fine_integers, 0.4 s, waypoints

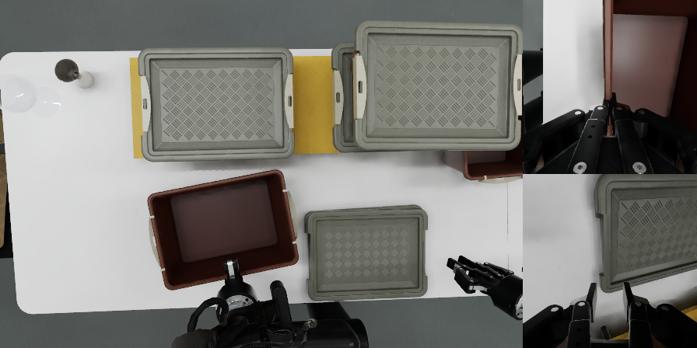R 267 -324 123, 27 35 -90, 0 93 36, 31. L 271 171 142, 14 2 -99, 98 17 14, 4. Camera 523 181 1033, -5 -8 -100, -2 -100 8
26713,-32394,12335,698,28267,5261,3123,27051,17120,14152,19624,23279,1682,436

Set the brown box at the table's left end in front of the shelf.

26715,-32405,12332,695,28263,5256,3016,26865,17062,12054,19799,23177,1648,0
